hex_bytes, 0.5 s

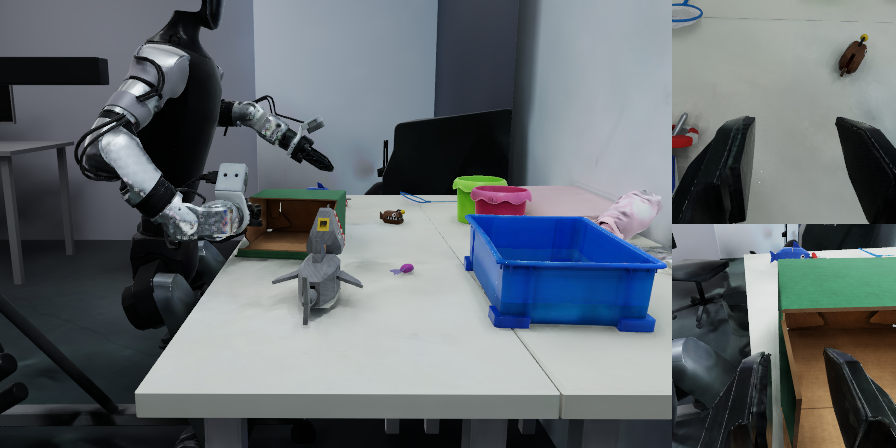R -161 201 1085, 17 9 98, 98 -1 -17, 31. L -16 156 1413, 84 55 0, 0 0 -100, 48. Camera 272, 0 20 98, 100 0 0

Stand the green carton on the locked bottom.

7FB8068158008008009A98087F37FE80E8057FE67E
